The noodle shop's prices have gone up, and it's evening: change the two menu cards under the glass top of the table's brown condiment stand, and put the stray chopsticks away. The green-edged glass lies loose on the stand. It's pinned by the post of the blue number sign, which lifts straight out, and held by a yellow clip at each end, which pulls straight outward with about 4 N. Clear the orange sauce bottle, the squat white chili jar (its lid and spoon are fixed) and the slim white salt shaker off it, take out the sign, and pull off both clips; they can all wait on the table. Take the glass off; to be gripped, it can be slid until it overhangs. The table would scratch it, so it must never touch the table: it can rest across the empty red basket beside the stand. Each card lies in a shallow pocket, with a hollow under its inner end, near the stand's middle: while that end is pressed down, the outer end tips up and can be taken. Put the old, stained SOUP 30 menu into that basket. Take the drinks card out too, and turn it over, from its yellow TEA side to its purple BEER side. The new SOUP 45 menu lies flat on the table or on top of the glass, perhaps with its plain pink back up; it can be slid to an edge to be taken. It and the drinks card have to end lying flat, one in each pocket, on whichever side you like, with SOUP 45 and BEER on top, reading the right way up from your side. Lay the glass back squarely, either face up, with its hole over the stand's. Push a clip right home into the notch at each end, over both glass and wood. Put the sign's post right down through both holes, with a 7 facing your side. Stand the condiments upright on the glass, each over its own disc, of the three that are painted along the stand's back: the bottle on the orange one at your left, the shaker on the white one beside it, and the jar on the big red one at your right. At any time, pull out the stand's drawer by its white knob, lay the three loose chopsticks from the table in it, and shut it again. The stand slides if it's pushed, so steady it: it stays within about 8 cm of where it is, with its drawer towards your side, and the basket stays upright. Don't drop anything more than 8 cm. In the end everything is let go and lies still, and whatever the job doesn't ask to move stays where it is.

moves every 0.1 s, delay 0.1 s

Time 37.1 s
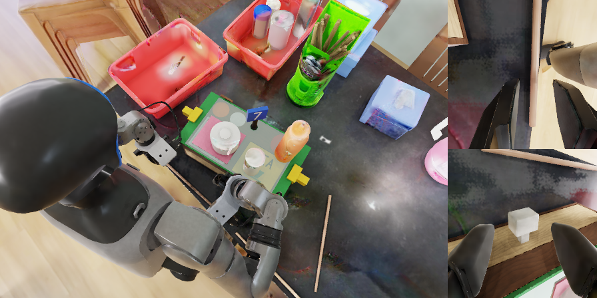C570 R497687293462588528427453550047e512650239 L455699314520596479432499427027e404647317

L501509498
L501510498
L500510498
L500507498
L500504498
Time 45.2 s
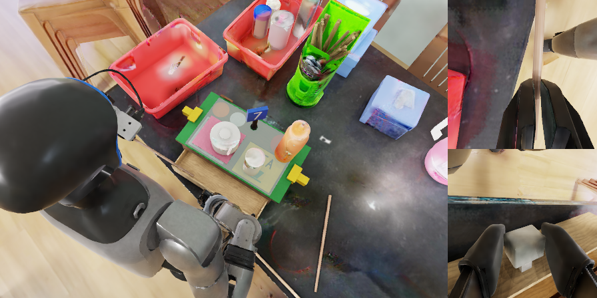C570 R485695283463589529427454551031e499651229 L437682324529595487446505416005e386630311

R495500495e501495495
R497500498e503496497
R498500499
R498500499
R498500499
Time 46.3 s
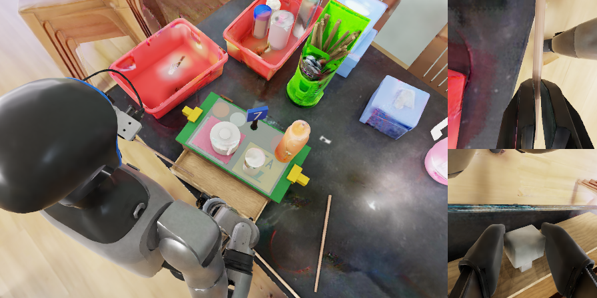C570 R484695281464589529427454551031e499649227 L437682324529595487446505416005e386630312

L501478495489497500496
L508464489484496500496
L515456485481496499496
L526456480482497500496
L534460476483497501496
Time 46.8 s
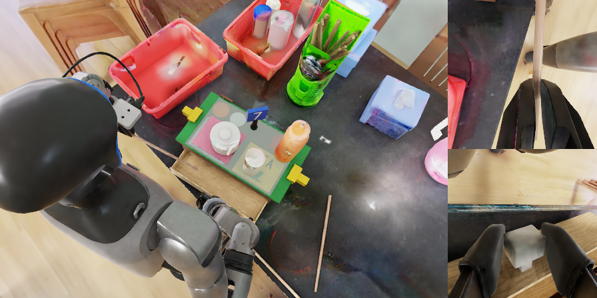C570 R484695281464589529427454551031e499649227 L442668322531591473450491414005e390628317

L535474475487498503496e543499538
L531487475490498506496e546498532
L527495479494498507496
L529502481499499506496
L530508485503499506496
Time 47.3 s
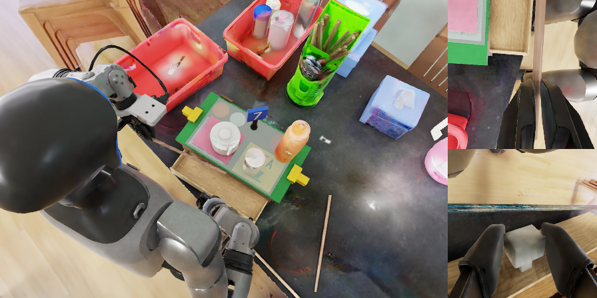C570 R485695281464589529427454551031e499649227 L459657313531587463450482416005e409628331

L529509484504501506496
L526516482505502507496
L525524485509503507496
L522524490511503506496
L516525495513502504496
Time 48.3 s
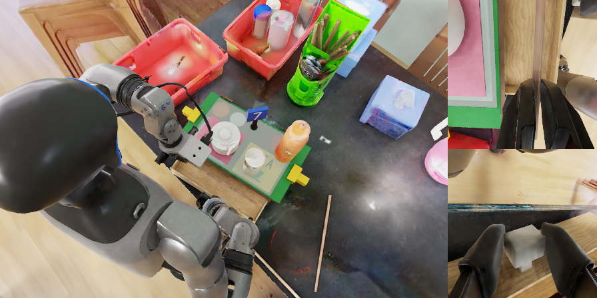C570 R485695281464589529427454551031e499649227 L477673305520597487446500416005e439625333

L503510499505502501496
L503508500505501501496e509490499
L504507501505501500496e509488500
L503507500504501500496
L502509498503501501496
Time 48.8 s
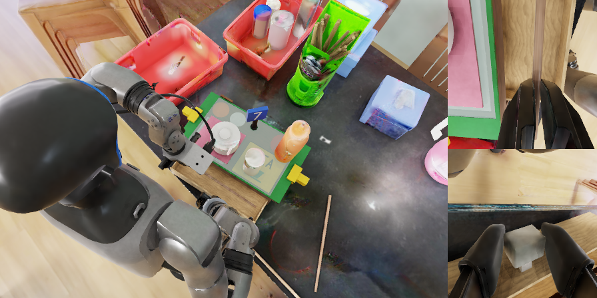C570 R485695282464589529427454551031e499649227 L477678305519598494444505417005e442624332

L504505499503501500496
L503502501503501500496
L503499501e504493500
L502499500e503493500
L502498499
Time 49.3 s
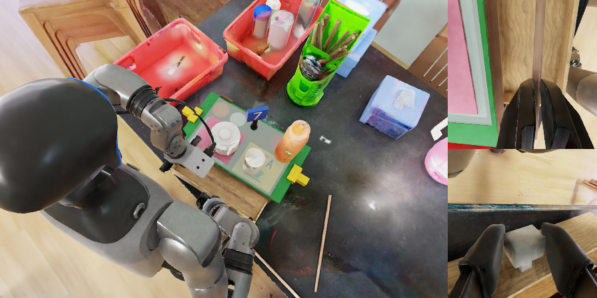C570 R485695282464589529427454551031e499649227 L477680305518598496444507418005e443624331

L502499499
L502498500
L503498501
L503498501
L503498501
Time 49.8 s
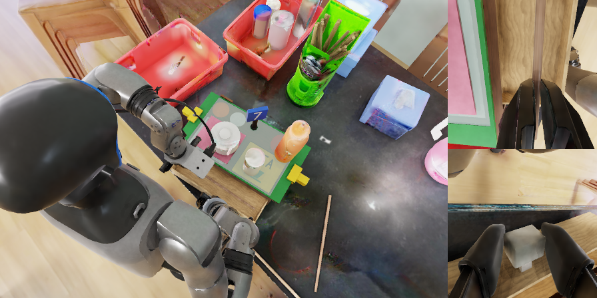C570 R485695282464589529427454551031e499649227 L477681304517598496444507417005e443624331

L503497501
L503497501
L503497501
L503498501
L504506503500500498496
L505514506500499497496
L508518505501499496496
L511516502502500497496
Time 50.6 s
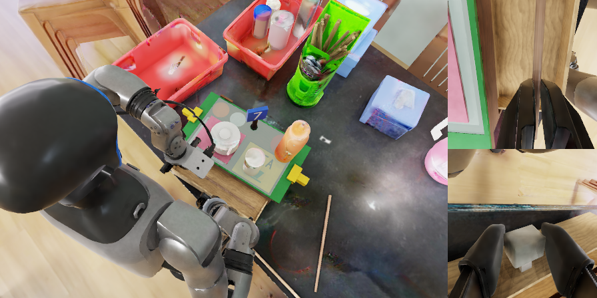C570 R485695282464589529427454551031e499649227 L477684304518598494445505416005e442626331

L512513499501501496496
L512510498499501495496
L508511500498501493496
L506512501497501491496
L505507502499502493514
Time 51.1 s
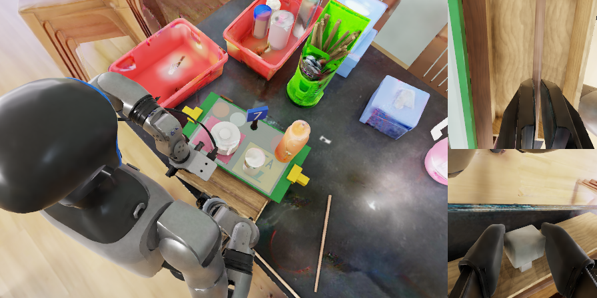C570 R485695282464589529427454551031e499649227 L480690304524597491447505416005e441630330

L505501500500503495510
L505498500501502498506
L504498500
L504498501
L503498501
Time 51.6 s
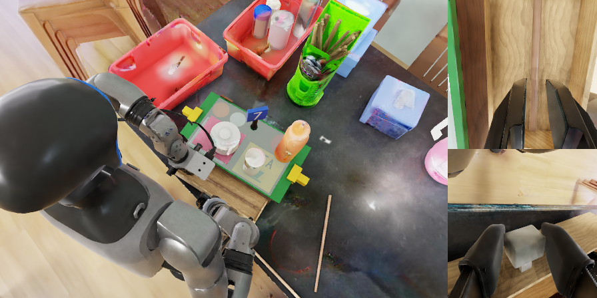C570 R485695282464589529427454551031e499649227 L480692304527596489447506416015e439630331

L501486501
L500474502
L499464501
L498463500
L499475498
L501487498
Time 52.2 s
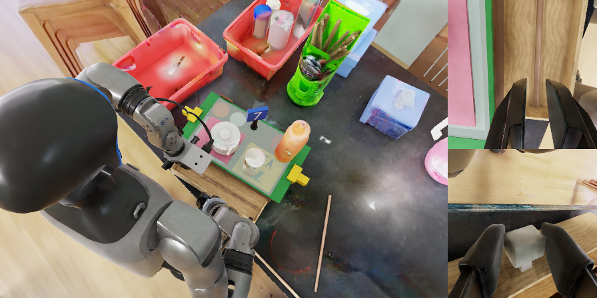C570 R485695282464589529427454551031e499649227 L479682305528596490447507416015e438625333

L502495498
L503496500
L503496500
L504497500
L504497501
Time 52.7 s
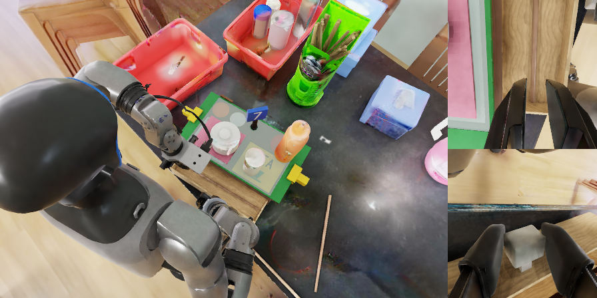C570 R485695282464589529427454551031e499649227 L478680304527596489446506416015e438624333

L504497501
L504497501
L504497501
L504497501
L504497501
L504497501
R500500500500500501514 L502485500
R500500500500500501514 L500474499
R505487494499500500511 L498488496
R513475487 L496509495
R511478490 L499513497
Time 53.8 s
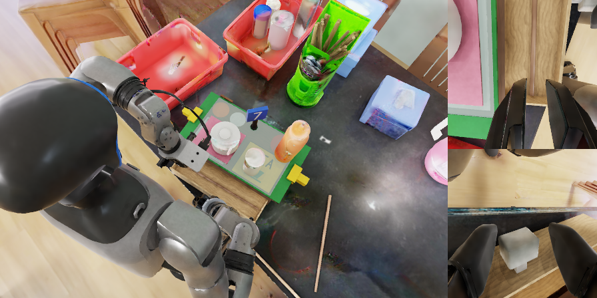C570 R484693280461588528428452551043e500648226 L477676304527596489447506416015e437622334

R513483491499506501500 L502505501502502498500
R517487489497511503500 L504499501502502498500
R521489484494516505500 L503498500
R522491486493518507500 L503499501
R524494485492520507495 L503499501
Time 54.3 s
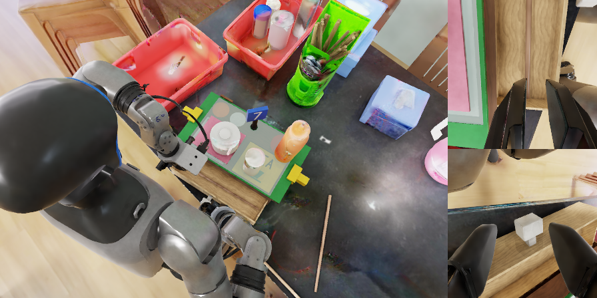C570 R489686274459587529439450562043e502640220 L476679303527596489446506416015e436625334

R525495485492520507495 L503499501
R525496484492520507495 L503498501
R525497484492520507500 L503498501
R525498483492520507500 L503499501
R524498483492520507500 L503499501
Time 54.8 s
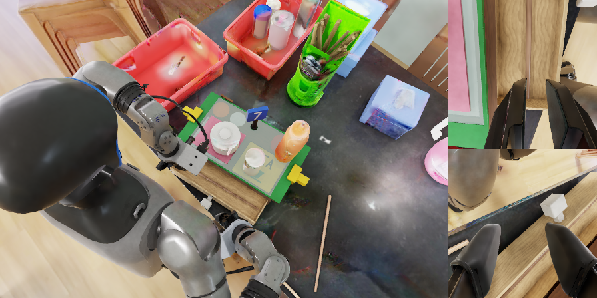C570 R497684267455584532468452582037e503632216 L476679303528595489446506416015e436625334

R524499483492519507495 L503498501
R524499483492519507495 L503498501
R525501482491519507495 L503499501
R525501481491520507500 L502499500
R525502481491520507500 L503498501
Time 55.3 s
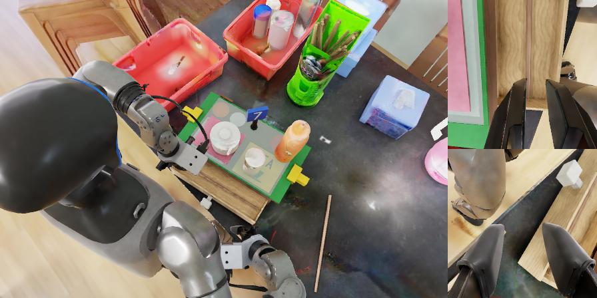C570 R504684260453581536500459591031e504626214 L476679303528595489446506416015e436625334

R524503481491520508500 L503498500
R523504481490519508500 L503498500
R522505480490519508500 L503498501
R522506479490519508495 L503498501
R522507478490519508495 L503499500
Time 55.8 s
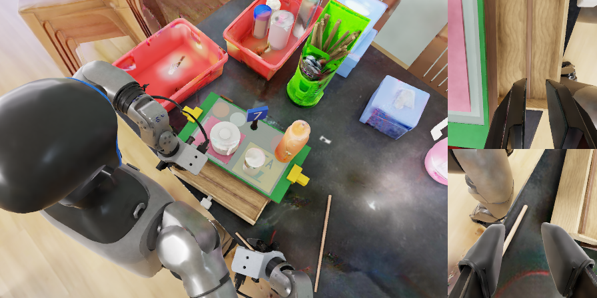C570 R513686253453578541533473590030e508623215 L476679303528595489446506416015e436625334

R522507479491519509500 L503498501
R521507479491518509500 L502498500
R515504484493512505500 L502498500
R513504484493510504500 L503498500
R512504485493509504500 L503499501
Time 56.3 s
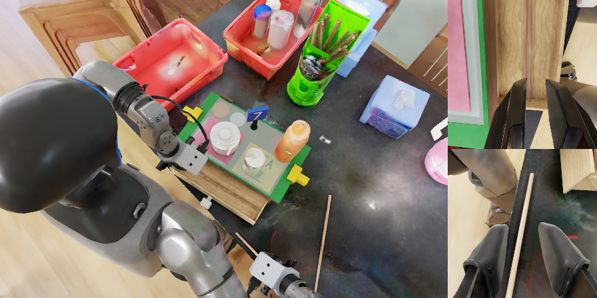C570 R520689247454576546558487580026e512625218 L476679303528595489446506416015e436625333

R514505485493510504500 L503499501
R511503486494507503500 L503498501
R510502488495505502500 L503498501
R508502488495505502500 L503499501
R508502488495505502500 L503499501
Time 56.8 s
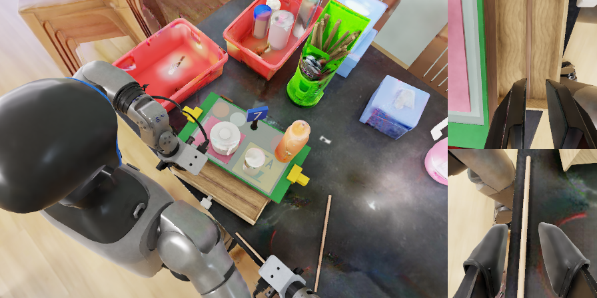C570 R523691244455575548568495573026e514628221 L476679303528595489446506416015e436625333

R509502488495505502500 L503498501
R509502489495505502500 L503498501
R507501490496503501500 L503498501
R504499491497501500500 L503498501
R503498493497500499500 L503498501
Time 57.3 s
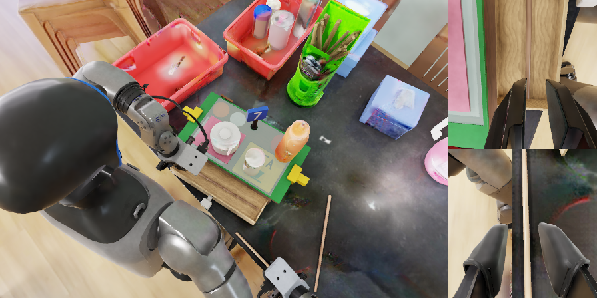C570 R525692242455575549573500568026e514632222 L476679303528595489446506416015e436625333

R503498494497499499500 L502499501
R503499494497499499500 L502499501
R504499493497499499500 L502499501
R503499493496499499500 L502499501
R503498494497499499500 L502499501
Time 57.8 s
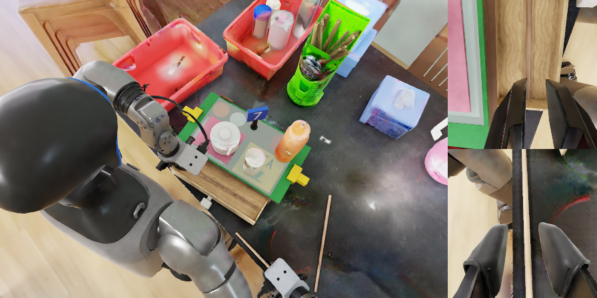C570 R525692242455575549574500567026e514632222 L476679303528595489446506416015e437625333

R503498494497498499500 L502499501
R503499493497498499500 L502499501
R503499493497498499500 L502499501
R503499493497499499500 L502499501
R503499494497499499500 L502499501
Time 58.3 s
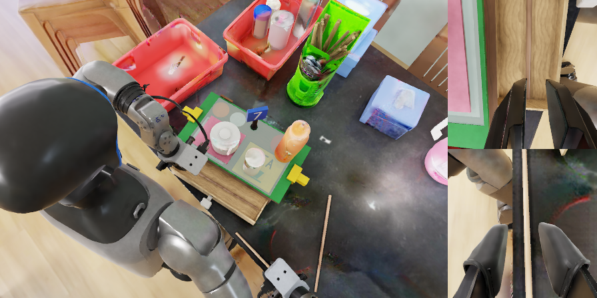C570 R525692242455575549574500568026e514632223 L477679303528595489446506416015e437625333

R503498494497499499500 L502499501
R503498494497499499500
R503499494497499499500
R504499493497499498500
R504499493497499498500
R503499493497499499500
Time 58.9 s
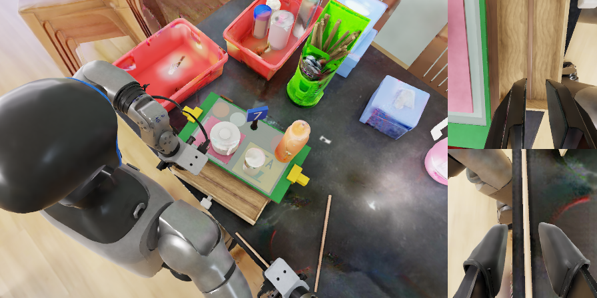C570 R525692243455574550574499567026e514632222 L477679303528595490446507416015e437624333

R503499492496498499500
R503498493496498499500
R503498494497499499500
R503499493497499499500
R503499493497499499500
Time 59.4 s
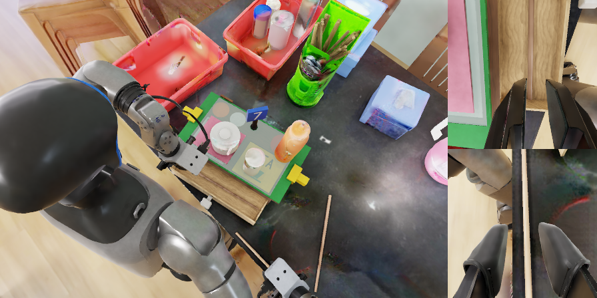C570 R525692242455574549574500567026e514631222 L477679303528595490446508416015e437624333

R503499493497499499500
R503498494497499499500
R503498494497499499500
R501506499497498498500
R500513502496498498500
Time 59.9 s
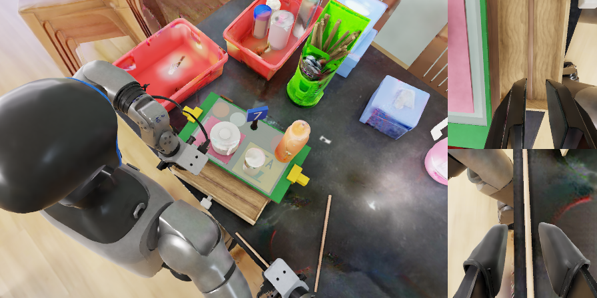C570 R525692243455574550574500567026e514632222 L477679303528595490446507416015e437624333

R497517501495497499500
R496515499495498499500
R498512497495499499500
R499510496495498499500
R500507495496498499500
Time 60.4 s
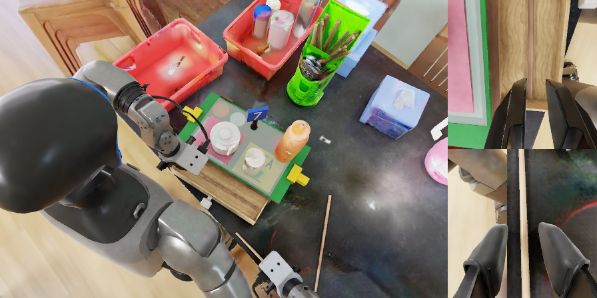C570 R523698246456575549574500568026e514634224 L477679303528595490446507416015e437624333

R500506494496498499500
R500507494496499499500
R500507495497499499500
R500507494496499499500
R501504493496498499500
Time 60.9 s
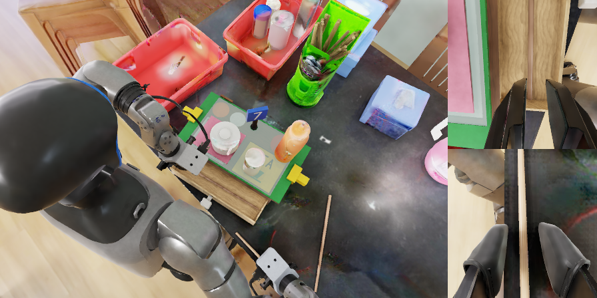C570 R522702248456575549574500567026e513637225 L477679303528595490446507416015e437624333

R501502493496498499500
R502502492496499499474
R502502492496499500474
R503501493496500500487
R502502492496500500500
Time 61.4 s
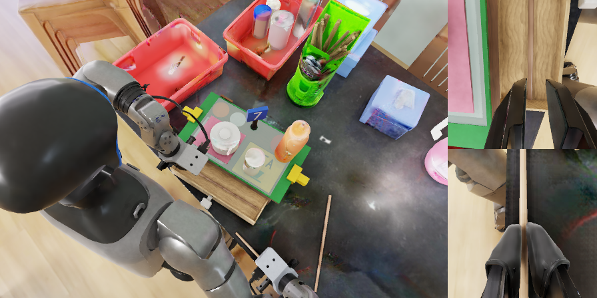C570 R522702248455575548572499569005e513637225 L477679303528595490446507416015e437624333

R502502492496501499500
R502502492496500499500
R502502492496500499496
R502502491496500500496
R502501492496500500496
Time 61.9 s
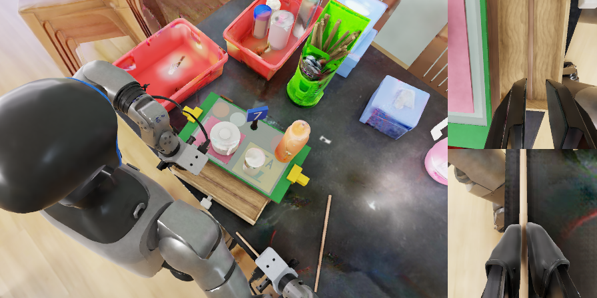C570 R522702248456575549573499569005e513637225 L477679303528595490446508416015e437624333

R503501492496500500496
R502502492496500500496
R502502492496500500496
R502501492496500499496
R502501492495500499496
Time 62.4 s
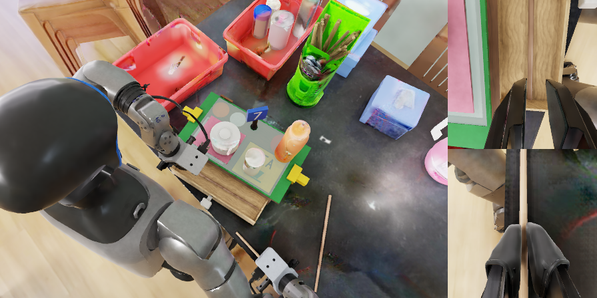C570 R522702248455575549572499569005e513637225 L477679303528595490446508416015e437624333

R502502491495500500496
R503502491496499500496
R504502491496499499496
R502502491495500499496
R502502491495500500496
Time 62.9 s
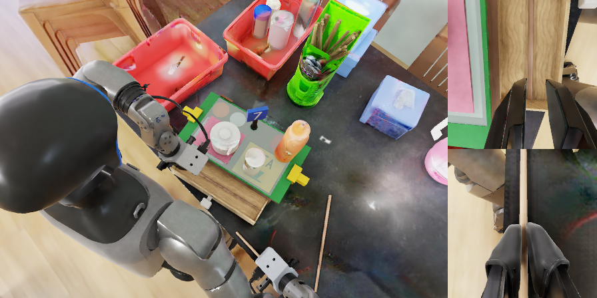C570 R522702248455575549572498569005e513638226 L477679303528595490446508416015e437624333

R502502491495500500496
R503501490495500499496
R502502490495500500496
R502502490495500500496
R503501491495500499496
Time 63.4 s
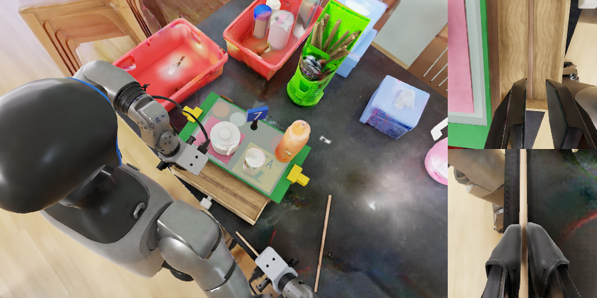C570 R522702248455575549572498569005e513637225 L477679303528595490446508416015e437624333

R502502490495500499496
R502502490495500500496
R503501491496499500496
R503501491496500500496
R502502491495500499496
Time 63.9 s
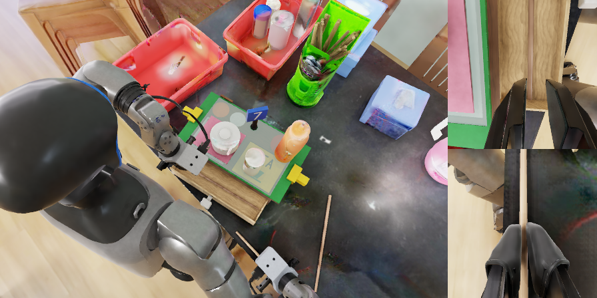C570 R522702248455575549572498569005e513637225 L477679303528595490446508416015e437624333

R502502490495500499496
R502502490495500500496
R503501490495499500496
R503501491496500500496
R502502490496500499496
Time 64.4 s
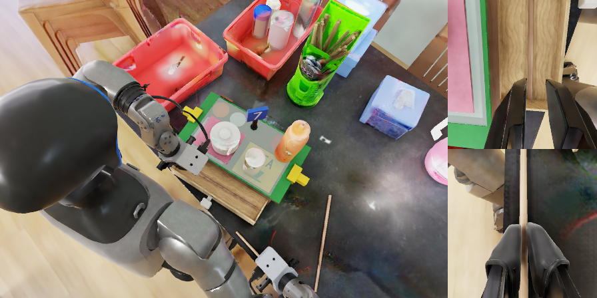C570 R522702248455575549572499569005e513637225 L477679303528595490446508416015e437624333

R503502491496500499496
R502502490495500499496
R503502490495500500496
R502501491495500500496
R503501491495500500496
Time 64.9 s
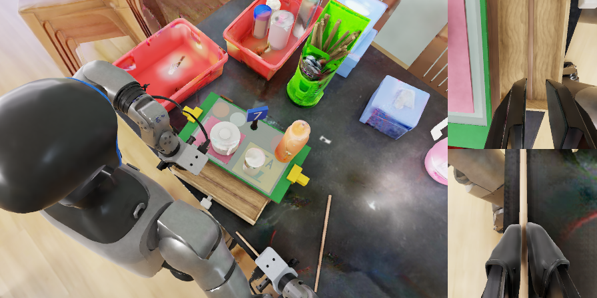C570 R522702248455575549573498569005e513637225 L477679303528595490446508416015e437624333

R502502491495500500496
R503502491495500499496
R503501491495500499496
R502487491496500499496 L497488508
R502474491496499499496 L494476517500499499500
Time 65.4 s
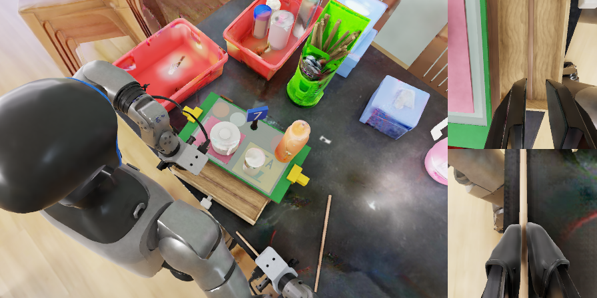C570 R522702248456575548573499568005e513636224 L477678304528595490446507416015e436623334

R501465500505497499496 L489469529500498499500
R502464514516496497496 L485470534499497499500
R500466516521495496496 L487486537500498498500
R498468513521494495496 L489500535500499497500
R494470517521494495496 L495505521
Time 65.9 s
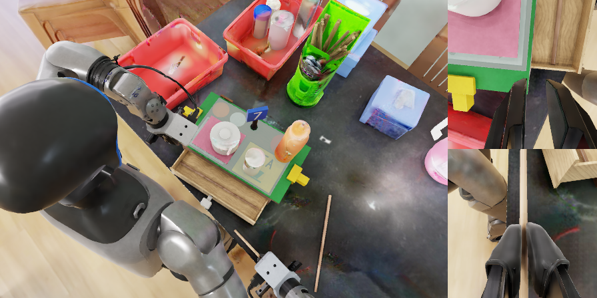C570 R520689250455568558571488569005e512628219 L472669318530595492450508414015e425614336

R491470519520494494496 L498503510
R487473524517495493496 L501501501
R484477527513494491496
R484481526510494491496
R484487528505494490496
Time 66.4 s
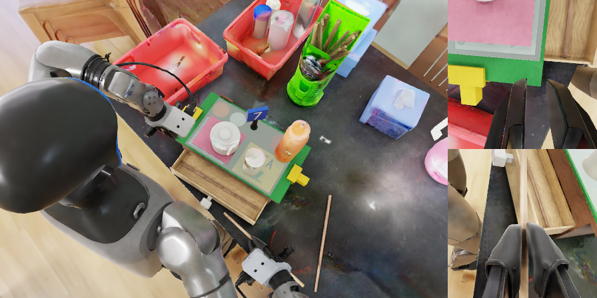C570 R514677260457552574567464565005e506626215 L471670322531595492449509414015e421614336

R483493530501495490496
R480496531499496490496e482504493
R489498520498497492496e488504496
R488502519495497492496
R486506522492496491496
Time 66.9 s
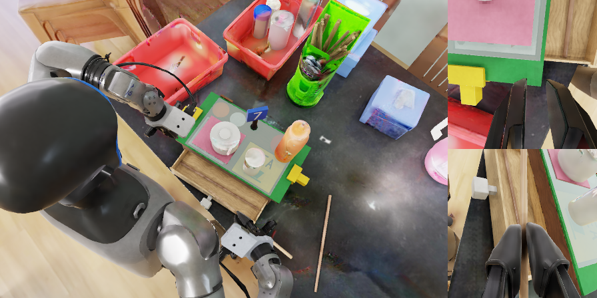C570 R506674274459552575561454564005e499627212 L471670322531595492450509414015e421614336

R480507529492496491496
R487506519494497493496
R487508518492498493496
R484511521489498493496
R482511524489498492496
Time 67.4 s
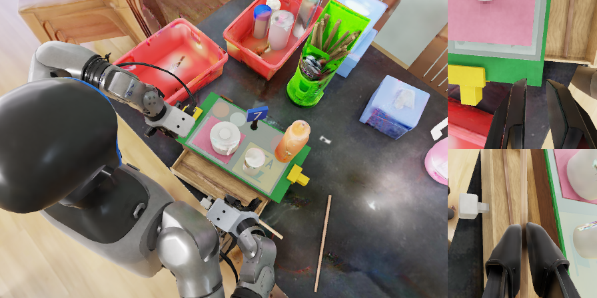C570 R499675285461560570556456570005e499632214 L471670322531595492450509414015e421614336

R484512520489499493496
R487512515490499494496
R490510512491499495496
R493508507493499495496
R495507505494499495496
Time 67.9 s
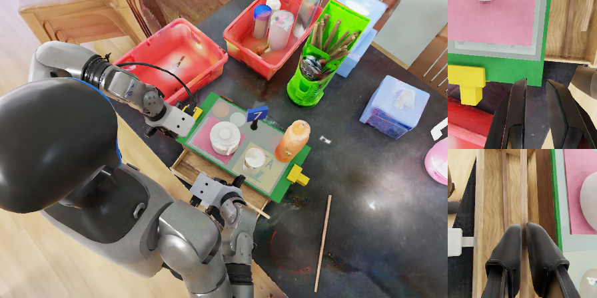C570 R492679295463570561553462576005e502642221 L471670322531595492450509414015e421614336

R497506504495499495496
R498504505496499496496
R499504504496499496496
R499503504497499496496
R499503504497499496496e495510510
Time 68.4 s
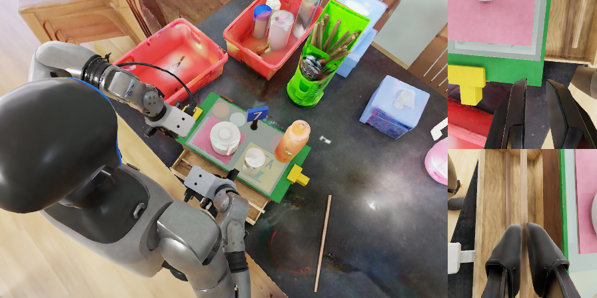C570 R489682298464574556551466579005e502647226 L471670322531595492450509414015e421614336

R499502504497500496496e494510509
R502502502498500496496
R505502499498500496496
R505500499499499497496
R505500499500500497496
